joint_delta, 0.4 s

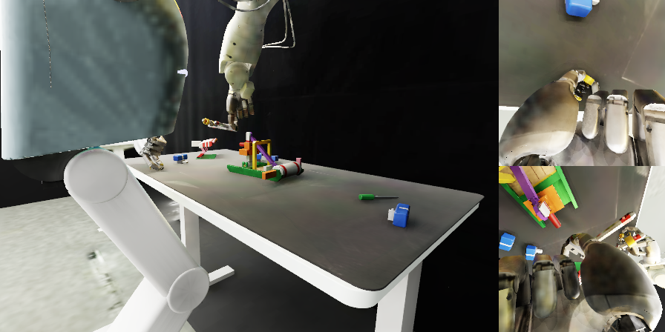R joints 111 -2 -37 81 -63 16 -17, 444 96 152, -13 -6 -99, -87 -46 14, 12, tips -33 -86 197, -30 -102 197, -18 -75 101, 2 -78 93, 20 -85 82. L joints 149 -98 -104 109 127 -45 -7, 230 277 10, 60 -21 -77, -33 -94 0, 24, tips -45 84 194, -45 116 196, -21 77 100, 0 79 94, 18 86 83. Camera -139 -683 200, 63 75 -19, 77 -64 0

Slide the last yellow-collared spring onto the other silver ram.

R500500500500500500500488t500500500r500500500 L489514504503503508490497i500500500
